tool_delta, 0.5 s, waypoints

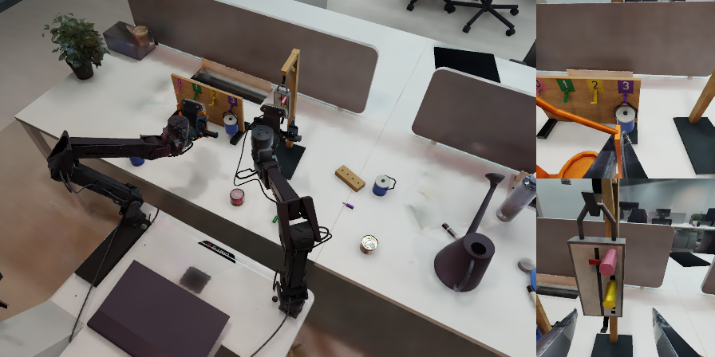R 44 883 910, 35 7 93, 94 -4 -35, 69. L -212 942 973, 38 22 90, 92 1 -39, 4. Camera 1189, 0 80 60, 100 0 0

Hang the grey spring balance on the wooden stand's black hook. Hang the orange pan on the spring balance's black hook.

R452549506522484491501 L495544505500500500496
